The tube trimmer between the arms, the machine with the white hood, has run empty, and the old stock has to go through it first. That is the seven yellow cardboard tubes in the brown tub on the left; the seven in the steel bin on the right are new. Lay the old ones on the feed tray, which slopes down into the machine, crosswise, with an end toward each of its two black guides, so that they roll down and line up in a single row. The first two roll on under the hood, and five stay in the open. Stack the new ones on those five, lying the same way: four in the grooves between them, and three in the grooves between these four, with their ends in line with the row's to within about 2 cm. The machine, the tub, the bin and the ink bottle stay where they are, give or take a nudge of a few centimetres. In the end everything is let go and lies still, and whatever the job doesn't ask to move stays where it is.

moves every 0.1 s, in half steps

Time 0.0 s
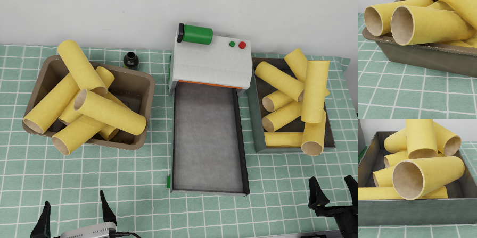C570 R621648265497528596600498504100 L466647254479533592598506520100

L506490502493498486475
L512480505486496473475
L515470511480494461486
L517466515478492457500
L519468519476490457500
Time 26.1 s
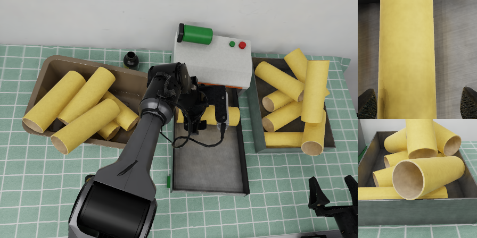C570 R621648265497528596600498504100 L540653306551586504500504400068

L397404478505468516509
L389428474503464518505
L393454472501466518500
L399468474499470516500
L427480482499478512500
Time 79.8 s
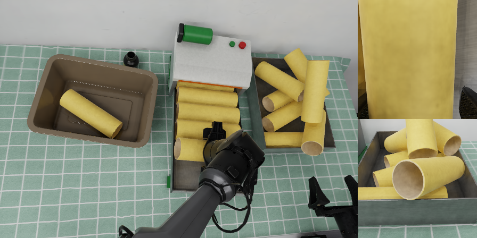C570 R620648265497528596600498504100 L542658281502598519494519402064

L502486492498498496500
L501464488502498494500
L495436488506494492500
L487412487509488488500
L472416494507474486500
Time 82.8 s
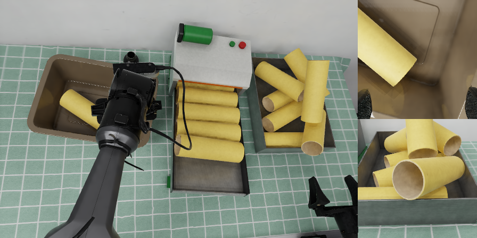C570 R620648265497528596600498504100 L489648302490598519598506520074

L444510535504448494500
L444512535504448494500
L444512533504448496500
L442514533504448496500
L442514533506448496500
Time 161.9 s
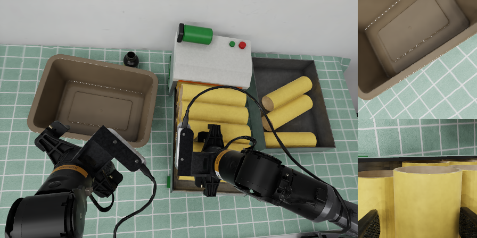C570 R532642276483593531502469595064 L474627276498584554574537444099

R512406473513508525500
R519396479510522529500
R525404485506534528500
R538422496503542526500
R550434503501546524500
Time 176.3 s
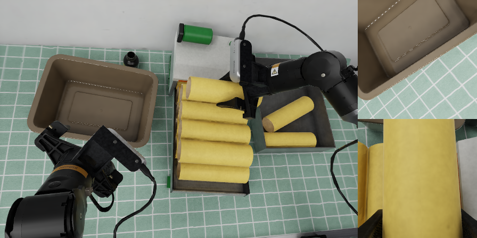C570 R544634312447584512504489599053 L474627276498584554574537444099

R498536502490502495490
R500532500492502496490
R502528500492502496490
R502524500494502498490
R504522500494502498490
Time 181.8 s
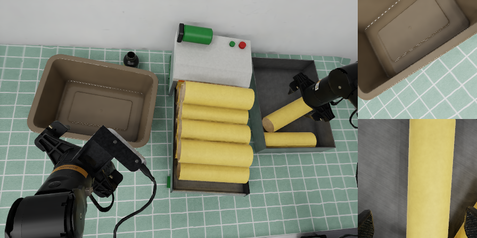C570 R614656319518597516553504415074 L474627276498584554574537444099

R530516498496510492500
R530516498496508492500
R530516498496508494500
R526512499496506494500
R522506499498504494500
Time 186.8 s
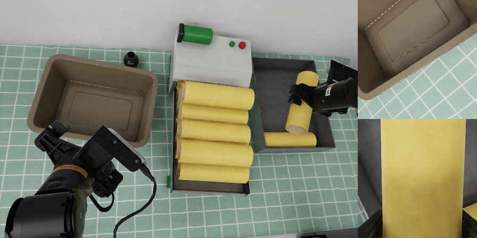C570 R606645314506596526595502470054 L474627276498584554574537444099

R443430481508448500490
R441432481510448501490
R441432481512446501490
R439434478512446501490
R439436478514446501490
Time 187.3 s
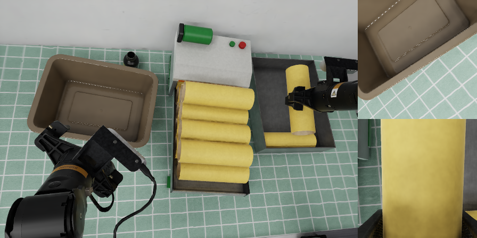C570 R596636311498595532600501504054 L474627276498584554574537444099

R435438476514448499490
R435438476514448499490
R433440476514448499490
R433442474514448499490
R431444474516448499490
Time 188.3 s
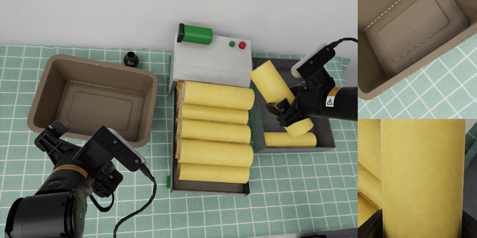C570 R573621304479589540575489565054 L474627276498584554574537444099

R425460472516448495490
R424466470514448493490
R422472471514448493490
R421478473513448491490
R421490475513448489490
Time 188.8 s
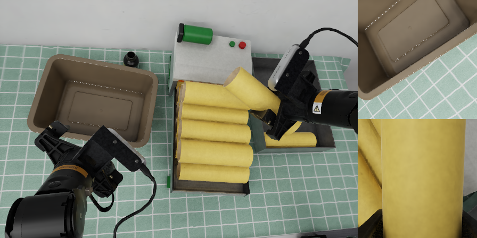C570 R560618300471587540548477585054 L474627276498584554574537444099

R421496475511450489490
R427512478509450486490
R437518482507454486490
R453514485505464490490
R465512490502474494490
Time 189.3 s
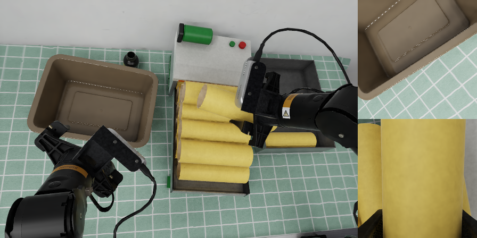C570 R549623298470589535520470593054 L474627276498584554574537444099

R474512493500482496490
R476512493500484498490
R478510493500486498490
R478506493500488500490
R480506493498490500490
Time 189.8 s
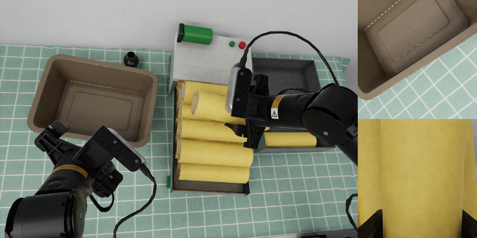C570 R548627298472591532511470595054 L474627276498584554574537444099

R480506493498490500490
R480506493498490500490
R480502493500490502490
R482496493500492502490
R482490493500494504490
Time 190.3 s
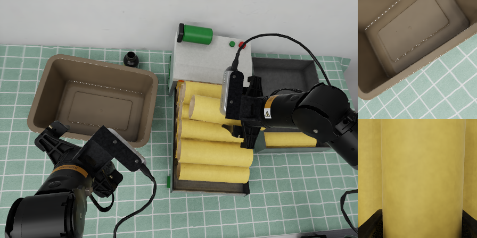C570 R547630298474592530508471596054 L474627276498584554574537444099

R482488491500494504490
R484486491502494506490
R484486491502496506490
R486486491502496506490
R488486493
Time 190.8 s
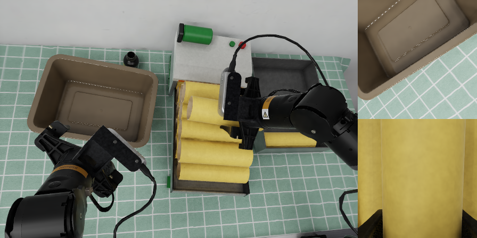C570 R546631298473592529506472596054 L474627276498584554574537444099

R492488496
R496488500
R498490500
R500492500
R500494500
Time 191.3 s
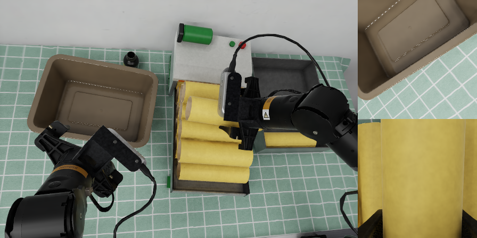C570 R545629297471591529506471596054 L474627276498584554574537444099

hold
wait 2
R500512498498498494490
R500526496497496490490
R502532498495496488490
R504542500495496488490
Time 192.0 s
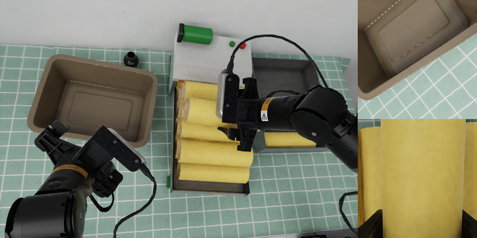C570 R544630297471591529504471596054 L474627276498584554574537444099

R508542504495498488490
R508540502495498490490
R508538502496498492490
R510538505496500492490
R508532504496500492514
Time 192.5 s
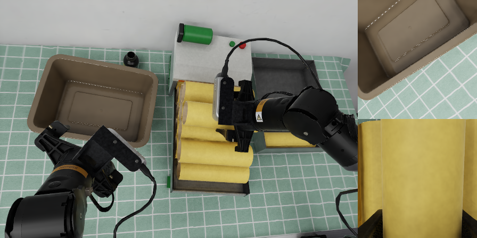C570 R544633297473592527502472596055 L474627276498584554574537444099

R506528504496500494511
R506524502498500494507
R506524502498500494500
R508524502496500494500
R510524503496500492500
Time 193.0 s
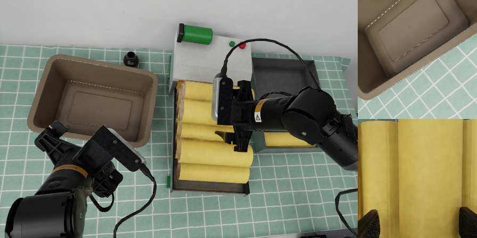C570 R544634297473592527502472596064 L474627276498584554574537444099

R510502495500500496500
R513478489504500500500
R519442477508500506500
R524410469509500513500
R544404468509500515500
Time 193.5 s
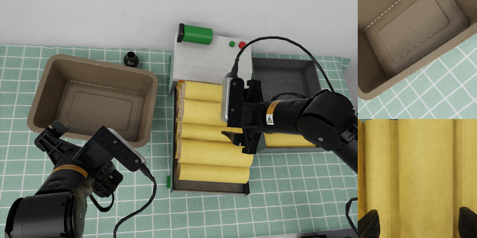C570 R547627295470590531503468595064 L474627276498584554574537444099

R562414467507498514500
R578452474502496508500
R587484481494496504500
R577504484492496502500
R575520488490496499500
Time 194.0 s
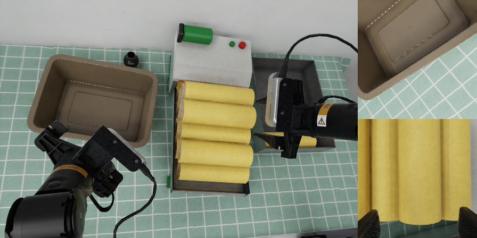C570 R562620292466588532503467594064 L474627276498584554574537444099

R573528490488496497500
R576534494488496497500
R556524493490496499500
R554530493490496499500
R558536495488496499500
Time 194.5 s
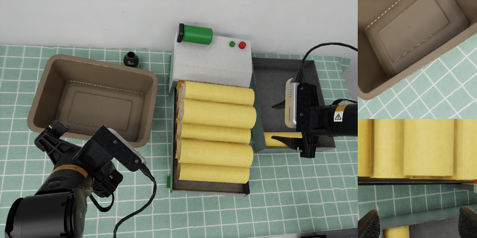C570 R575627293467591526500473596064 L474627276498584554574537444099

R566544498486496497500
R550532497490496499500
R548536495488496499500
R550544497486496499500
R560554499484496499500
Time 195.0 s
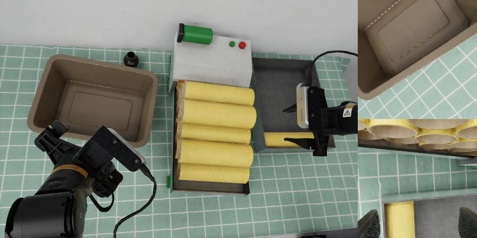C570 R588635294469593520498478598064 L474627276498584554574537444099

R544546499486498499500
R544550499484496501500
R548554501484496501500
R554558503482496501500
R542548500484498501500
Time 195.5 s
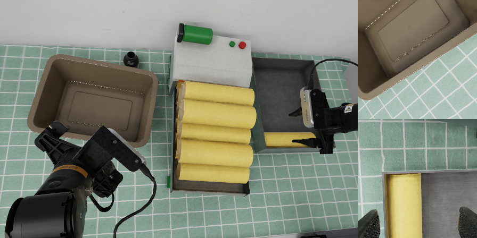C570 R599645296471595512496487599064 L474627276498584554574537444099

R534542498486498501500
R528536498488498503500
R526534497490498503500
R522530497490500503500
R516524497492500504500
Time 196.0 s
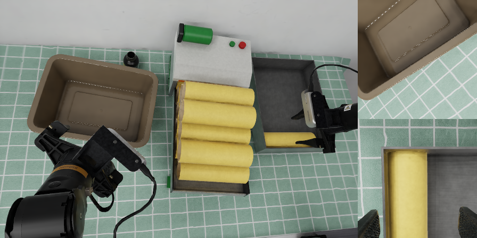C570 R605652297471596506494492600064 L474627276498584554574537444099

R512520497492500504500
R510516497494500504500
R508516496494500504500
R508516496494500504500
R508516498494502504500
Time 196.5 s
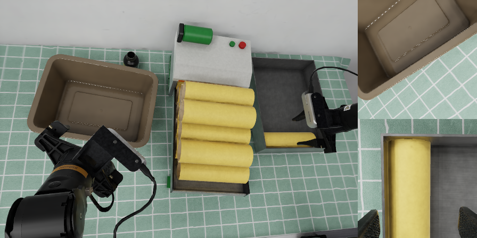C570 R608655297471596503493495600064 L474627276498584554574537444099

R506512498494502504500
R500508498496502504500
R498504498
R496502498
R496502498
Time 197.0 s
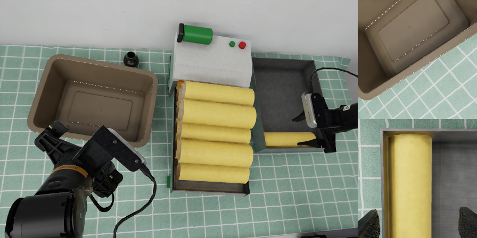C570 R609656297471596502494496600064 L474627276498584554574537444099

R496502498
R496502496
R498502496
hold
hold
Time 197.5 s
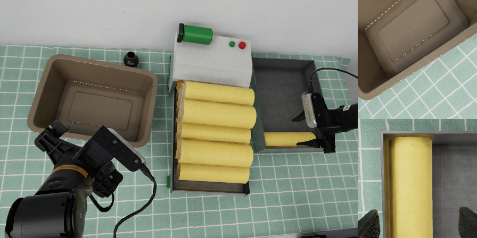C570 R608656297470595502494496600064 L474627276498584554574537444099

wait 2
R514522505492500498500
R526544509482500497500
R521552511478502495500
R512548509480500493500
R504534502484498493500
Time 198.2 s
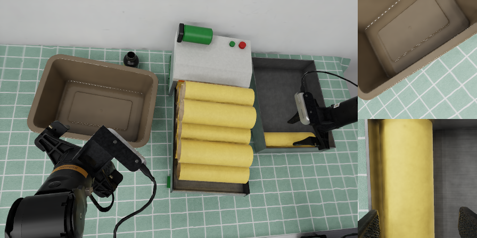C570 R611665299471595492496507600064 L474627276498584554574537444099

R498526500486498495500
R496516498488498495500
R496512498490498495500
R496510496492498496500
R496512494492498496500
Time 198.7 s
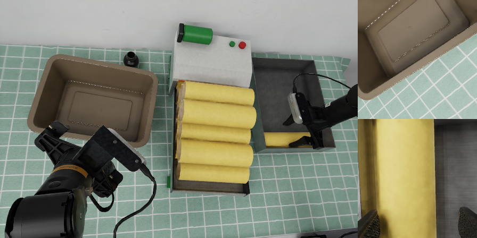C570 R610670299472595486496513599064 L474627276498584554574537444099

R496512492492498496500
R496514492490498495500
R496518494490498495500
R494524496490498495500
R496526500492498496500
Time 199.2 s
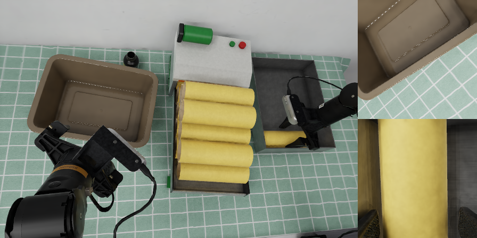C570 R609673298472594481497518598064 L474627276498584554574537444099

R496524500492498496500
R496522498492498496500
R496520498492498496500
R496516498492498496500
R498516498492496496500
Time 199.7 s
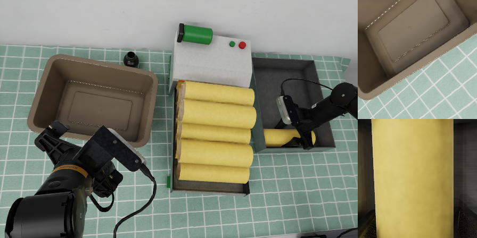C570 R608678298473594478497522597064 L474627276498584554574537444099

R498512496494496496500
R498506496496498496500
R500502496498498496479
R500500496498498496479
R500500496498498496489
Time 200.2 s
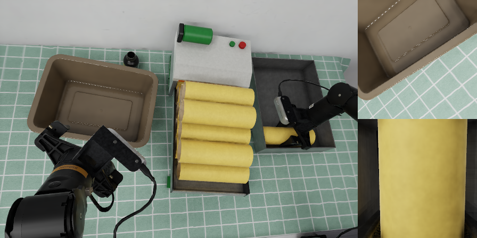C570 R608679298473593476497524597053 L474627276498584554574537444099

R500500496498498496490
R500500498498498496490
R500500498498498498490
R500482498504498498490
R500464498510498501490
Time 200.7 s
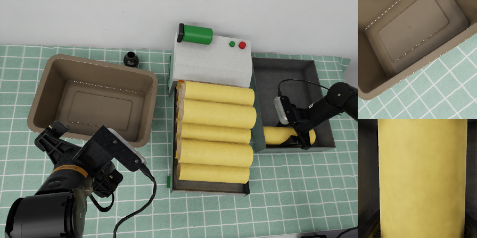C570 R608678298475594476497524597053 L474627276498584554574537444099

R498432496520500503490
R498406500530500506490
R490380499537502510490
R482368499543502512490
R470362496545504515490
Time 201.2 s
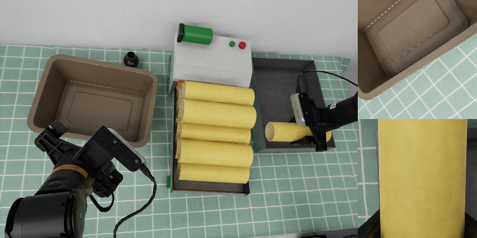C570 R607659297473596496496503600053 L474627276498584554574537444100

R460360494545504517490
R450364491543504518490
R443366489539504520490
R433370484535504522490
R425372482533504522490
